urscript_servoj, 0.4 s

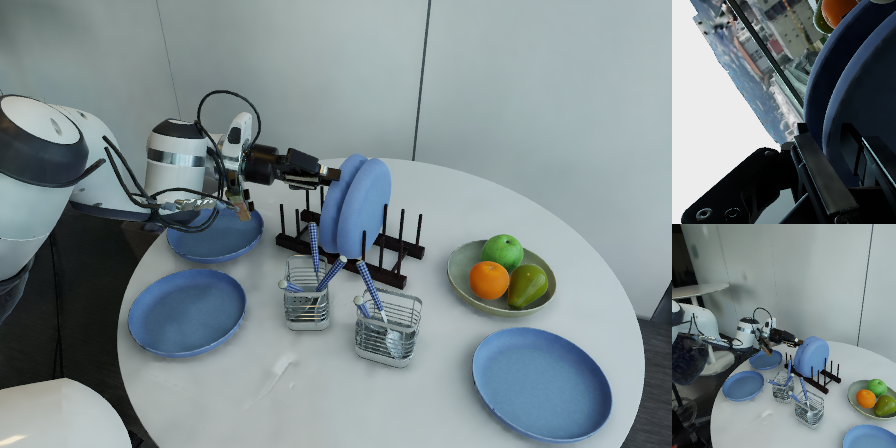R joints 53 81 -50 -61 -30 104 63, 743 84 214, 27 -95 -13, 52 26 -81, 30. Camera 10 -251 710, 73 33 -60, 41 -91 0
servoj([0.9289, 1.4108, -0.8768, -1.0571, -0.5302, 1.8218, 1.0915])
rq_move(170)

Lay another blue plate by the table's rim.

servoj([0.9060, 1.3961, -0.8464, -1.0438, -0.5515, 1.8098, 1.1053])
rq_move(255)
